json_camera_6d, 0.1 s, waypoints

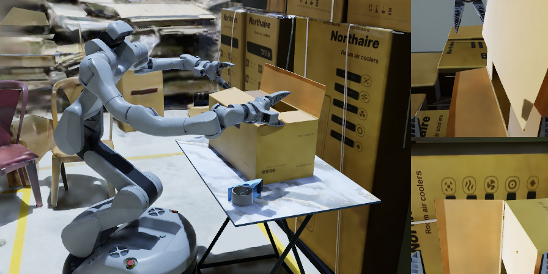R 321 -116 1755, 76 -12 64, -11 94 31, 118. L 132 -306 2245, 62 34 -71, -4 91 41, 119. Camera 825, 0 -94 -34
{"right": {"position": [0.321, -0.116, 1.755], "rotation": [0.640, 0.309, -0.704, -0.114, 0.944, 0.311], "gripper": 0.118}, "left": {"position": [0.132, -0.306, 2.245], "rotation": [-0.784, 0.220, -0.581, -0.044, 0.913, 0.406], "gripper": 0.119}}

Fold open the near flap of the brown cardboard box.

{"right": {"position": [0.320, -0.108, 1.757], "rotation": [0.637, 0.311, -0.705, -0.128, 0.945, 0.301], "gripper": 0.119}, "left": {"position": [0.137, -0.301, 2.216], "rotation": [-0.741, 0.232, -0.630, -0.045, 0.919, 0.391], "gripper": 0.119}}
